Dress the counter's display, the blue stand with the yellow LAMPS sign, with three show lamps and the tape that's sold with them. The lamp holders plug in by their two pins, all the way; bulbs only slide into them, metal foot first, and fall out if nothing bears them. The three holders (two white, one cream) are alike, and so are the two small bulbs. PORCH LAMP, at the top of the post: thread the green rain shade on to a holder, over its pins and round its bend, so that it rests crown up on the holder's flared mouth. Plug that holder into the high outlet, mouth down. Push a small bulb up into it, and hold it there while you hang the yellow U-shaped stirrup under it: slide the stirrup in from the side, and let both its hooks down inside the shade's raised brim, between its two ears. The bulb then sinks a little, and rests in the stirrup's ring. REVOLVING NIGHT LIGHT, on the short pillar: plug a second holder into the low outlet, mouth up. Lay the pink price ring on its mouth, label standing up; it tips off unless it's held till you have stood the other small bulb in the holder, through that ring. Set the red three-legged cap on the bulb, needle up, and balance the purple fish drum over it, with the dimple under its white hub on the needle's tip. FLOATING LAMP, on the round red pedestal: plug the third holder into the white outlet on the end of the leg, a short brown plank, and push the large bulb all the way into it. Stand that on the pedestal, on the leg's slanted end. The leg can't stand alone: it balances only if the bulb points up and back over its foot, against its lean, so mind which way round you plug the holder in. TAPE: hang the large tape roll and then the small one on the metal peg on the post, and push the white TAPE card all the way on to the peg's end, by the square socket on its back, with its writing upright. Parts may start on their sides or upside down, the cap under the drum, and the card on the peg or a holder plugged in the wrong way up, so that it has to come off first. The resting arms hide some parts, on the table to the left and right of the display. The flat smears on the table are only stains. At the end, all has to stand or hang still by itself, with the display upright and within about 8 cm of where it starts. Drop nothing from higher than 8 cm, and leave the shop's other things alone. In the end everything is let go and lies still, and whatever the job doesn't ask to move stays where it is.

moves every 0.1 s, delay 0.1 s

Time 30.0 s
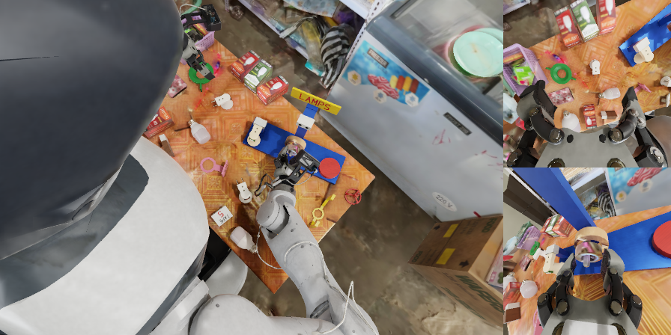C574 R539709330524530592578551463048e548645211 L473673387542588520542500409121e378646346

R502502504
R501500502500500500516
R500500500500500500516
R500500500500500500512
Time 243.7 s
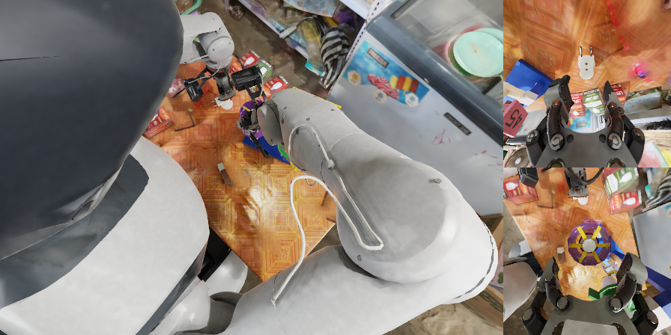C574 R507666337480587544592501540109e540559254 L482707382500600500455500589054e406633366

R477488486496499498490
R475495487495498497490
R472500483492499496490
R468501483492498497490
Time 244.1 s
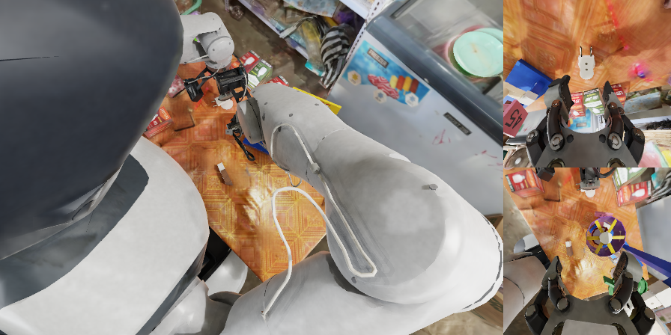C574 R498664332483591537592501540097e536555255 L482707382500600500455500589054e406633366

R471509482491499496490
R473516480490499495490
R474518481490498496490
R478522482490498496490
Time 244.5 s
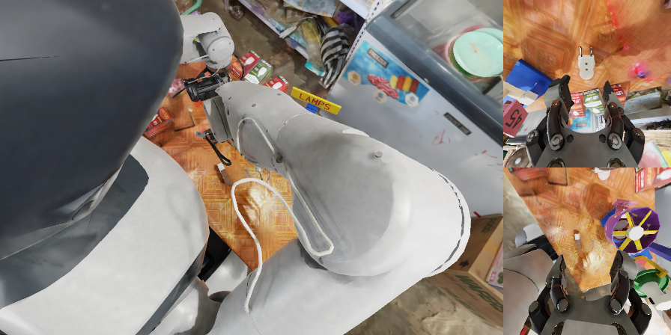C574 R488668324488596525592501540083e528554261 L482707382500600500455500589054e406633366

R480526483490499495490
R480528482489499495490
R483531485489499496490
R487534488490499496490e492529526
